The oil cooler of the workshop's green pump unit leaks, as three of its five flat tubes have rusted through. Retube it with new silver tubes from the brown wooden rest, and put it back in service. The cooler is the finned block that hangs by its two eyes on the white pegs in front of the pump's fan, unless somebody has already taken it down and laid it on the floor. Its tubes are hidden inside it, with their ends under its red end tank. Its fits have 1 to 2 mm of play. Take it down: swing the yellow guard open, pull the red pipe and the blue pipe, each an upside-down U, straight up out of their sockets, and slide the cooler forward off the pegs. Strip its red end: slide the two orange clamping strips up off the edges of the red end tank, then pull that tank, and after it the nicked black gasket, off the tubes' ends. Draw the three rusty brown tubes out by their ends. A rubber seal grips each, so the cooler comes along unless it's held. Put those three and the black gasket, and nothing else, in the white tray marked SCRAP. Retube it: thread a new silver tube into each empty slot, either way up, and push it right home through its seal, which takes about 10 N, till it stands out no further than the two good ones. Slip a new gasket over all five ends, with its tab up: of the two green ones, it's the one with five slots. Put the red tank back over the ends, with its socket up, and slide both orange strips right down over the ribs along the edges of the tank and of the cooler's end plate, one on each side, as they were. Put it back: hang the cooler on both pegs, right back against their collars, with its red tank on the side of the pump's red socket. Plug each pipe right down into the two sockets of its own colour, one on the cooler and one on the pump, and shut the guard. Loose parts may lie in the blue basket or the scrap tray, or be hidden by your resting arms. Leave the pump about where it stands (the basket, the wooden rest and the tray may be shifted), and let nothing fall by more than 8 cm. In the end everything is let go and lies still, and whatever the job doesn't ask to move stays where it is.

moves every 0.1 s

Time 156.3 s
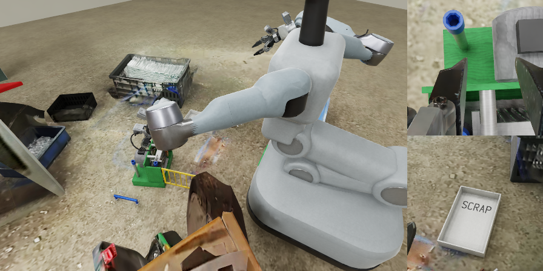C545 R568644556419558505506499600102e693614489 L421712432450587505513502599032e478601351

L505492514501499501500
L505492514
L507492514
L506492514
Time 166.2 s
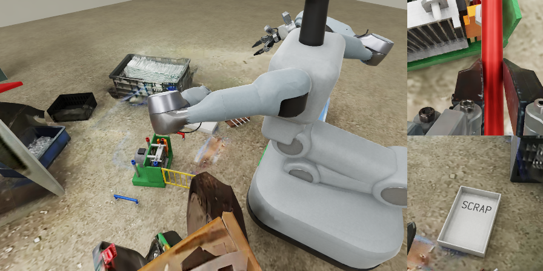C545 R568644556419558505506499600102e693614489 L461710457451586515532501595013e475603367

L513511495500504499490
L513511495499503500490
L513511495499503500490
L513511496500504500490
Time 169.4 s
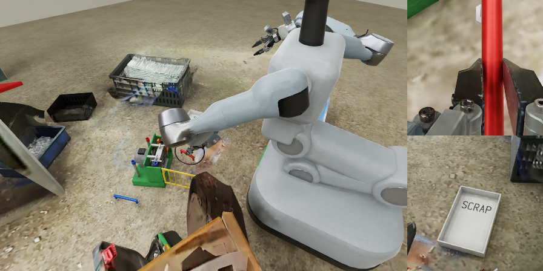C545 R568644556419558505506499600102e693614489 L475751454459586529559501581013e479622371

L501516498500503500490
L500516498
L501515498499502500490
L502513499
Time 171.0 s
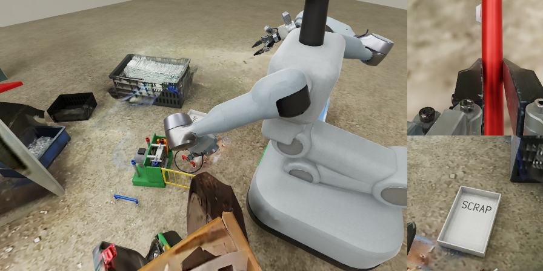C545 R568644556419558505506499600102e693614489 L476764454461587531563501578013e482629374

L500506499
L501505499
L501505499
L500505500
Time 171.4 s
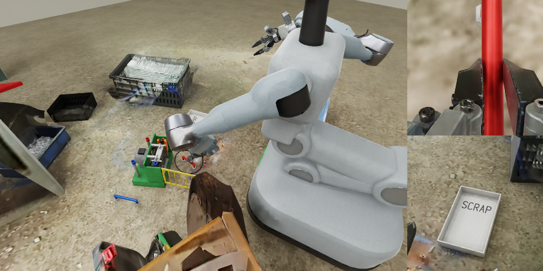C545 R568644556419558505506499600102e693614489 L476765454461587531563501577013e482630375

L500505500
L500505500
L500505500
L500504500500501500520
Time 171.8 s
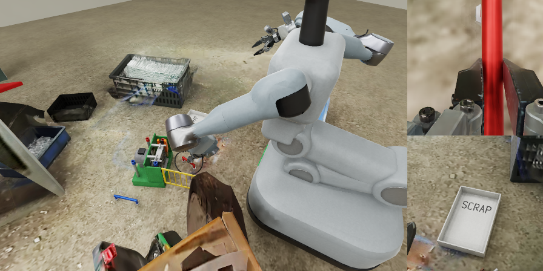C545 R568644556419558505506499600102e693614489 L476767454461587531563501577013e483631375

L500502500500501501520
L501502498500500500517
L501502498500500500506
hold
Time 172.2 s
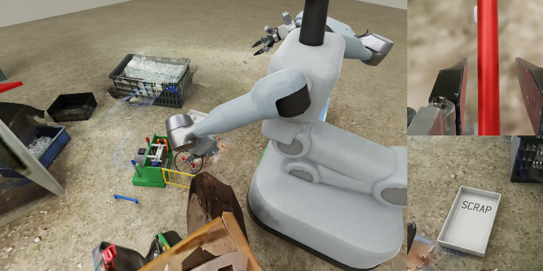C545 R568644556419558505506499600102e693614489 L476767454460586532564501577032e483631375

hold
L501501498
L501501498
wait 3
L502495497
L504490496
L504486497
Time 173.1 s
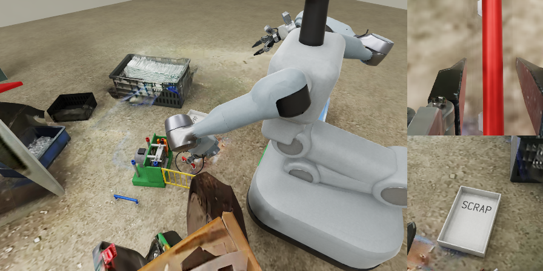C545 R568644556419558505506499600102e693614489 L477765452460586531564501577033e482630374

L504485497500501500500
L504485497
L505486497
L501486498499504499513
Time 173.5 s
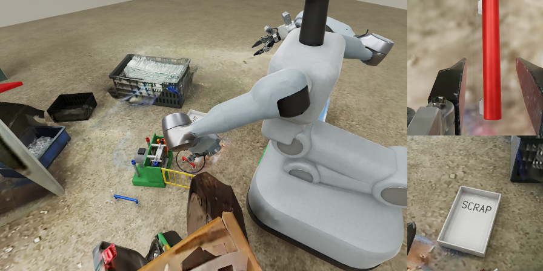C545 R568644556419558505506499600102e693614489 L478760451460586531564502577033e481627372

L497485498499506499513
L492484499499506500509
L495486499499506500500
L494486500499506500500
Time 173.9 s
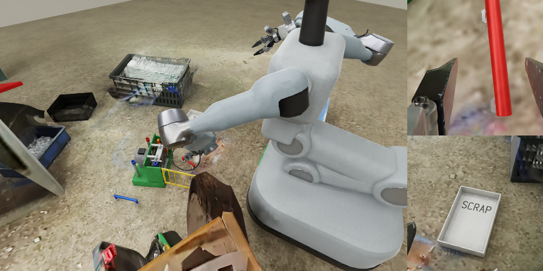C545 R568644556419558505506499600102e693614489 L476754450464587533571503570045e478620368

L495488499499506500500
L493488499499506500500
L492488498499506499500
L489487498499506499500
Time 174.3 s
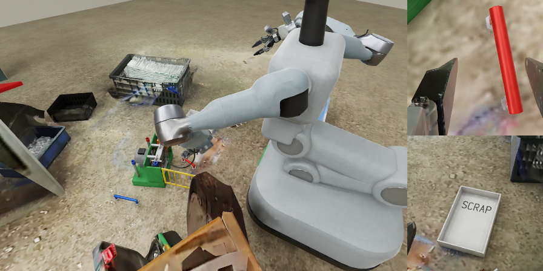C545 R568644556419558505506499600102e693614489 L474750449468588534576503564045e477615366

L489487498499506500500
L490488498499507500500
L493491499500505500500
L491491498499504500500
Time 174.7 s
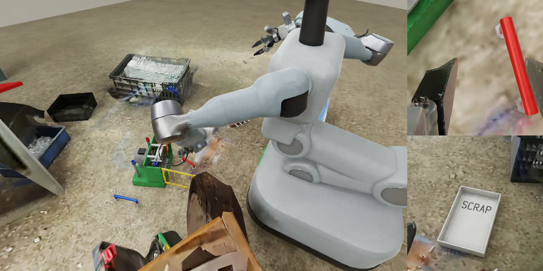C545 R568644556419558505506499600102e693614489 L470746448471589536582504557045e476608364

L492490497499506499500
L488487498499506500500
L488488497499506500500
L489489498499507500500
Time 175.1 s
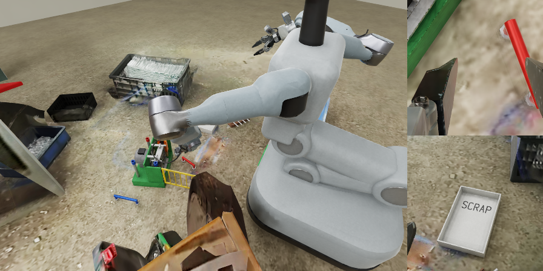C545 R568644556419558505506499600102e693614489 L467742447476590537587503549045e476603361

L490491497499505500500
L488491497499504500500
L488490497499505500500
L485489497499506500500
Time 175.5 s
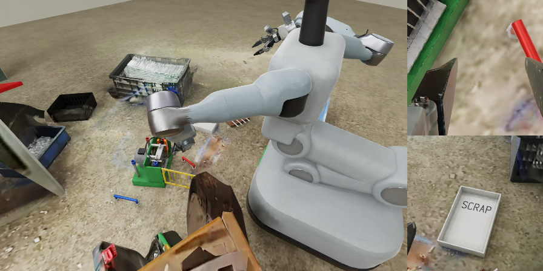C545 R568644556419558505506499600102e693614489 L464738446479590538591503542045e476598360

L486489497499506500500
L485489496499505501500
L488491496499504500500
L488492497499505500500
